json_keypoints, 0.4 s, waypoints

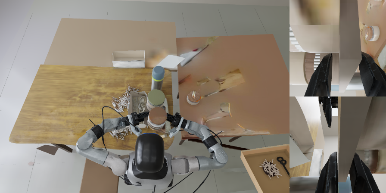R 247 -55 222, 36 93 3, 0 -4 100, 12. L 241 11 223, 33 -94 -2, 0 3 -100, 31. Camera -107 21 1093, 46 2 -89, 5 -100 0
{"right": {"points": [203.9, -166.6, 217.8, 247.1, -54.1, 205.9, 247.2, -55.3, 237.9]}, "left": {"points": [200.9, 124.4, 226.3, 241.1, 12.0, 198.0, 241.1, 10.7, 248.8]}}

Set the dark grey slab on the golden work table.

{"right": {"points": [203.8, -166.5, 217.8, 247.0, -54.2, 211.7, 247.0, -54.9, 231.7]}, "left": {"points": [199.1, 126.0, 227.6, 241.5, 14.3, 207.0, 241.6, 13.3, 240.7]}}
